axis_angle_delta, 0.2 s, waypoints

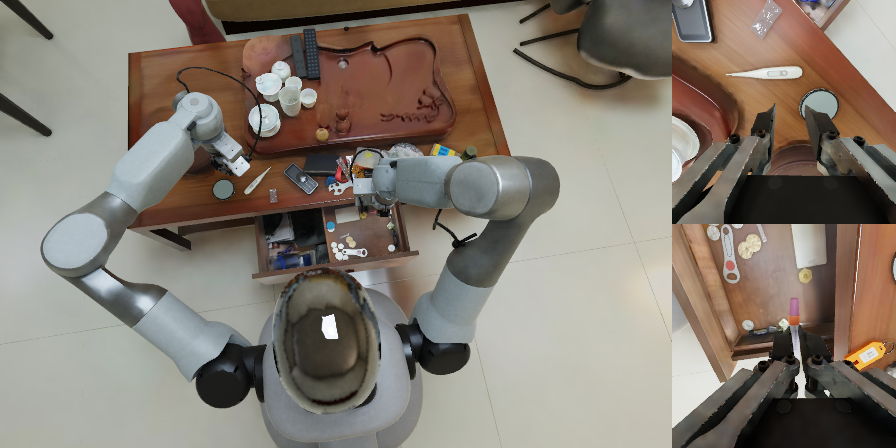R 374 -197 310, 2 -2 -100, 99 -14 2, 8. L 530 219 409, 0 0 -100, -64 77 0, 28. Camera 71 -14 1398, 25 -4 -97, -14 -99 0

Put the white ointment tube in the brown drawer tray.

right position: -1.1 0.3 -6.8; rotation: 0.28 0.41 0.87 2.4; gripper: 0.0
left position: 0.0 0.0 0.0; rotation: 0.52 0.50 0.70 0.1; gripper: 2.7
